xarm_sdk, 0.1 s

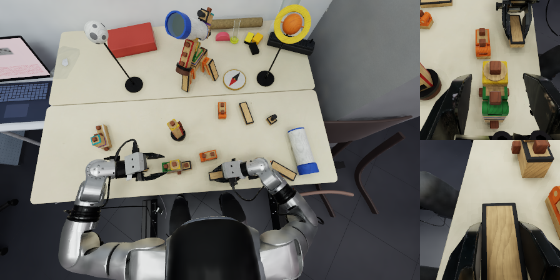R 190 -26 28, -11 85 -51, 99 13 0, 31. L 221 147 130, 13 -86 -50, -99 -14 -1, 47. Camera 138 0 703, 27 -1 -96, -5 -100 0
right.set_servo_cartesian([190.1, -26.4, 27.7, -179.8, -59.2, 97.1])
right.set_gripper_position(324)
left.set_servo_cartesian([221.3, 146.9, 130.2, -179.0, -60.1, -82.7])
left.set_gripper_position(493)

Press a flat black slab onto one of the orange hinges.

right.set_servo_cartesian([222.3, -29.2, 70.2, -179.9, -59.8, 98.6])
right.set_gripper_position(203)
left.set_gripper_position(499)
